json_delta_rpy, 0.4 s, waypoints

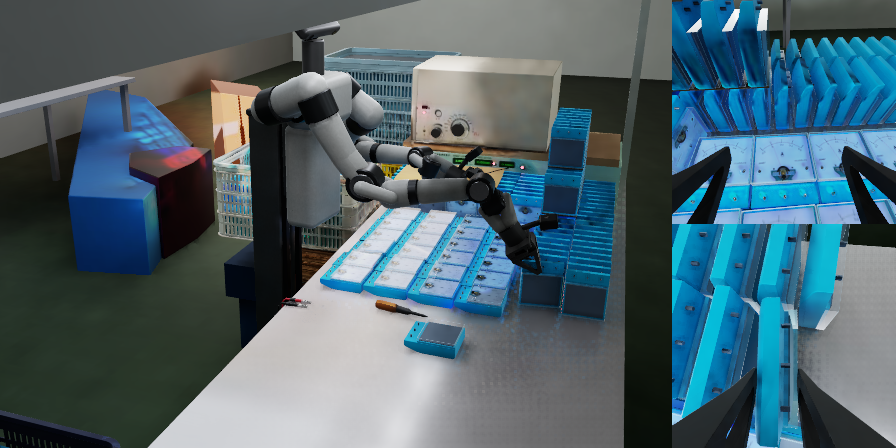R 672 -18 103, 54 28 -79, 31 -94 -13, 33. L 442 303 166, 93 9 -36, 9 -100 0, 89. Base. Camera 1060 -1746 835, -45 82 -34, 88 48 0

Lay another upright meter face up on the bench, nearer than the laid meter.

{"right": {"position": {"x": -2.1, "y": -23.7, "z": 59.9}, "rotation": {"roll": -0.2, "pitch": -1.4, "yaw": 1.6}, "grip": 0.00}, "left": {"position": {"x": 0.1, "y": 0.1, "z": 0.0}, "rotation": {"roll": 0.1, "pitch": 0.0, "yaw": -0.1}}}
